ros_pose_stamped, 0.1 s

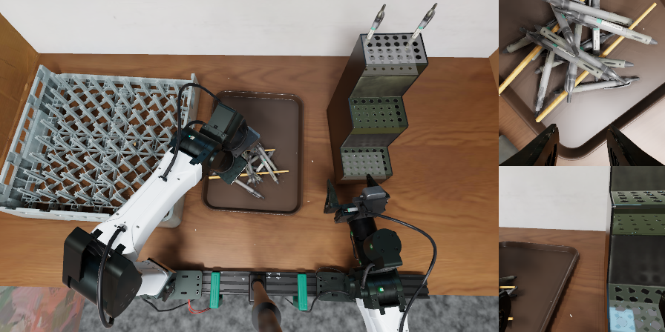R 242 -213 184, 98 16 -10, 16 -99 -4, 95. L 288 70 170, 21 -23 -95, -67 -74 3, 31. Camera 24 19 906, 34 1 -94, 2 -100 -1
right_pose: {position: {x: 0.2422, y: -0.2130, z: 0.1840}, orientation: {x: -0.740, y: -0.047, z: -0.667, w: 0.067}}
right_gripper: {position: 0.0946}
left_pose: {position: {x: 0.2877, y: 0.0697, z: 0.1705}, orientation: {x: 0.923, y: -0.352, z: 0.141, w: 0.069}}
left_gripper: {position: 0.0309}

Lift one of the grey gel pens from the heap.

right_pose: {position: {x: 0.2422, y: -0.2131, z: 0.1840}, orientation: {x: -0.740, y: -0.047, z: -0.667, w: 0.067}}
left_pose: {position: {x: 0.2920, y: 0.0502, z: 0.1555}, orientation: {x: 0.967, y: -0.211, z: 0.129, w: 0.056}}
left_gripper: {position: 0.0299}
